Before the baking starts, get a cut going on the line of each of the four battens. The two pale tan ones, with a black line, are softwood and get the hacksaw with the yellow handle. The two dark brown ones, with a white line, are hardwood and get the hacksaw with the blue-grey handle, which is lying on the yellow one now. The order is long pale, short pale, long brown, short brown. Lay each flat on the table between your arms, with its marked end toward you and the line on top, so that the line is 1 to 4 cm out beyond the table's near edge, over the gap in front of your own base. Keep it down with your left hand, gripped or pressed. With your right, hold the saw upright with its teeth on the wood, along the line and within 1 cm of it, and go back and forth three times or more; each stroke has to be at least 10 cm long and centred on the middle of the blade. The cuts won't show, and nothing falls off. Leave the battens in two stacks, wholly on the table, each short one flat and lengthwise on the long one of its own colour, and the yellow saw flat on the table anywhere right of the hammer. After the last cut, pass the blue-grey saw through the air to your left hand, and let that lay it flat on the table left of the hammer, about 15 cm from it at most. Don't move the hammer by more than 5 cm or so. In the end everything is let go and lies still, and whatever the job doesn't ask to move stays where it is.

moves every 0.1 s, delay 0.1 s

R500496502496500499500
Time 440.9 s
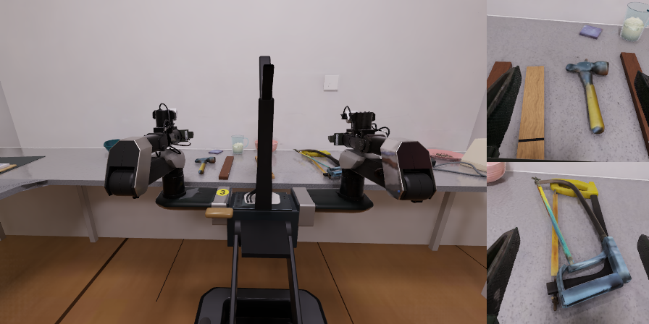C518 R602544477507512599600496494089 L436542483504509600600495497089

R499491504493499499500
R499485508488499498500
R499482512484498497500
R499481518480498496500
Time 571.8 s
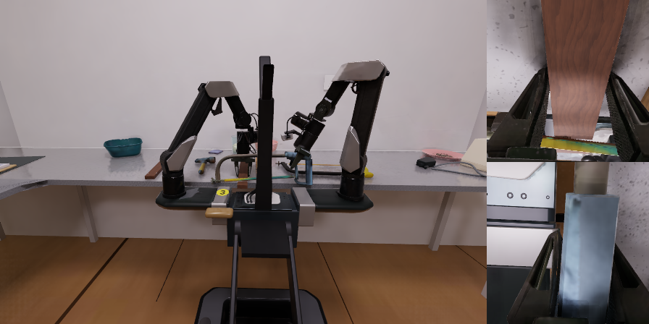C518 R550573468454589501502500600025 L501593490500600492600500498041

R504504498499500497490
R504504498
R505504498
R505504498
R504503498
R503502499
R502502499
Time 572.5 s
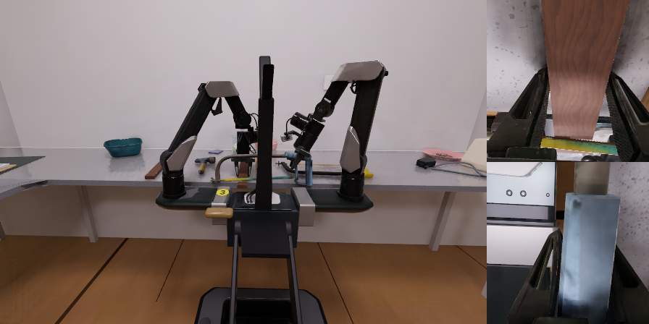C518 R551574468456590501502500600025 L501593490500600492600500498041

hold
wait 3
R490501498
R478501497
R465501498
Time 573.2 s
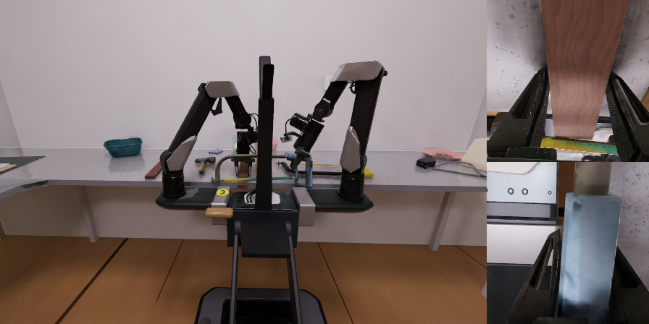C518 R549575467458591501504501600025 L501593490500600492600500498041

R458500500500498502490
R456501501500498502490
R456501501
R456501501
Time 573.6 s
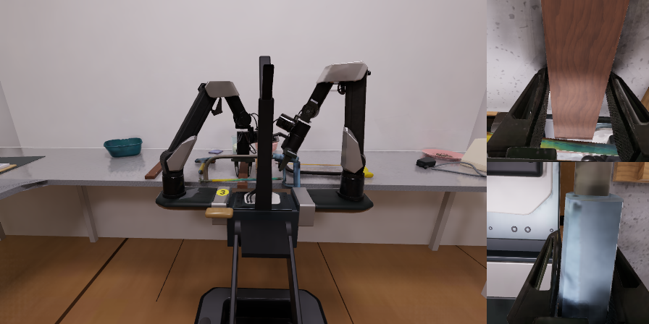C518 R537575467458591500503501600025 L501593490500600492600500498041

R456501501
R460501500
R464501500
R489500499
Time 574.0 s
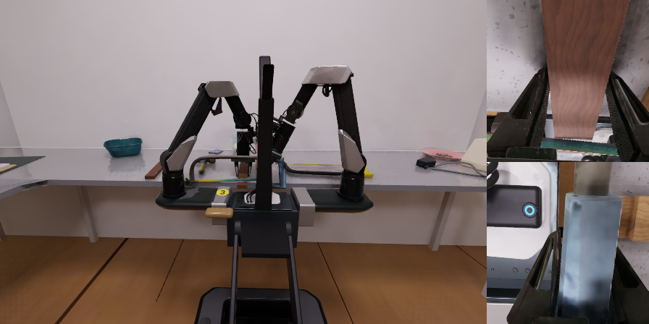C518 R521576468458591500503501600025 L501593490500600492600500497042

R512499499
R530497499
R537495500
R539494501
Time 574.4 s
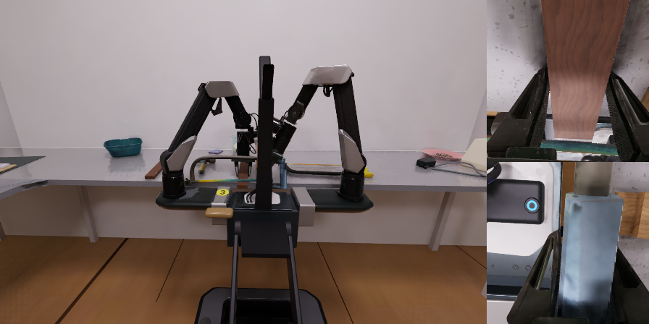C518 R529577467458591499501502600025 L501593490500600492600500498042

R538493501
R537493502501501503490
R536493502501501503490
R533493503501502503490
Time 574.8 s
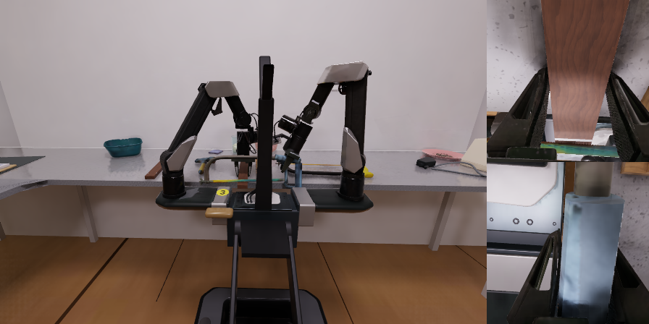C518 R543576466458591498500502600025 L501593490500600492600500498041

R529493503502502502490
R505494504502502502490
R482496503501502502490
R464497504501500503490
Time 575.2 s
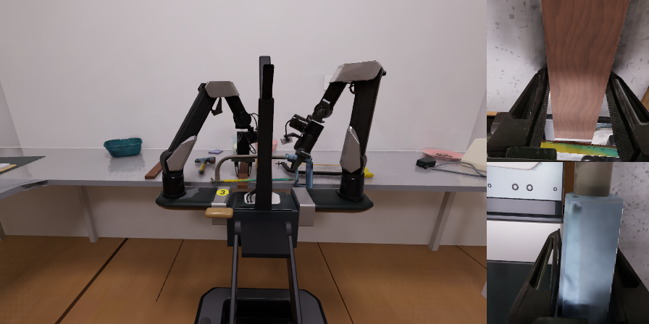C518 R550575466459591500503502600025 L501593490500600492600500498041

R456499503501498503490
R455500502
R456501501
R456501500
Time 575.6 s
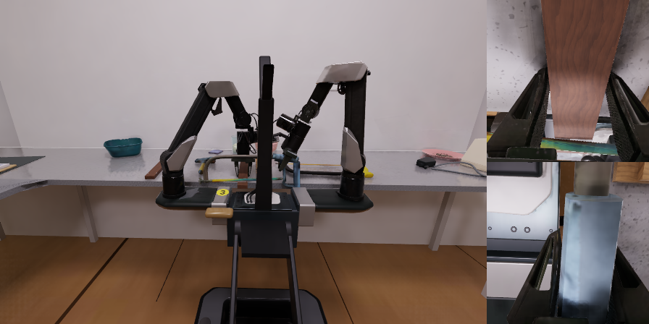C518 R535576468458591500503501600025 L501593490500600492600500498041

R456501500
R460500500
R464501500
R489500500
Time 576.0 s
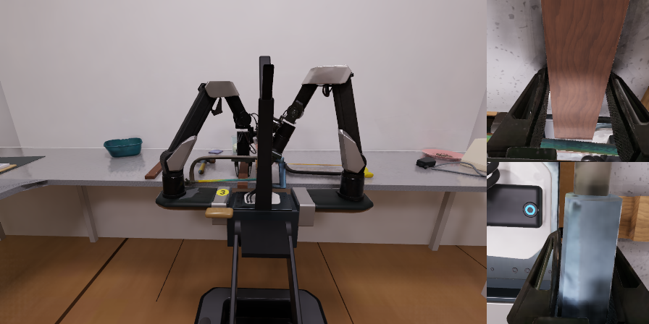C518 R522576468457590500502501600025 L501593490500600492600500498041

R512499499
R530497499
R537495500
R538494501
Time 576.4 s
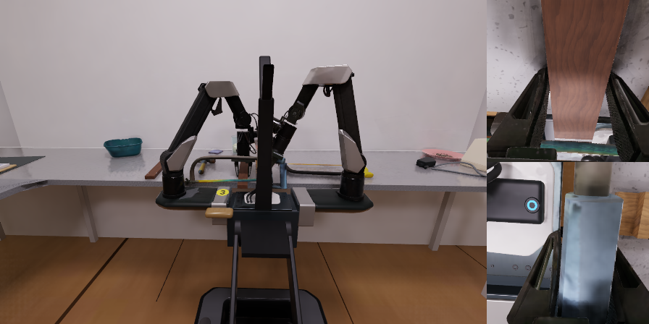C518 R527577467458591499501501600025 L501593490500600493600500498041

R538493501
R537493502501502502490
R537493502502502503490
R533493502502501503490
